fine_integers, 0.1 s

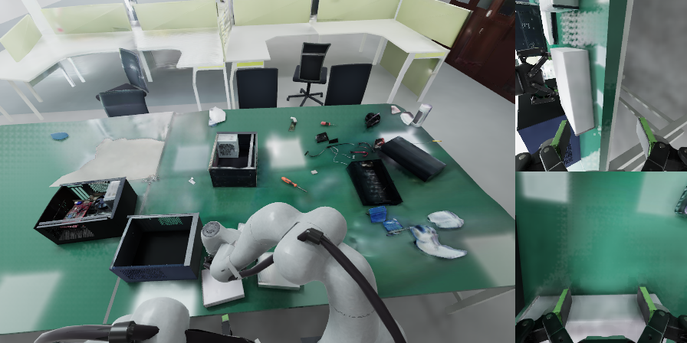R 382 99 14, 1 1 -100, 16 -99 0, 88. L 140 72 26, 86 14 -50, -49 -8 -87, 88. Camera -45 -58 1095, 69 -3 -73, -7 -100 -2
38181,9940,1357,-31258,-2588,-136,8760,14015,7165,2643,-16804,14299,-8278,8759

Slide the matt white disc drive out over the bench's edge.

34620,8526,2244,-31372,-2597,59,8760,14026,7164,2645,-16795,14308,-8303,8760
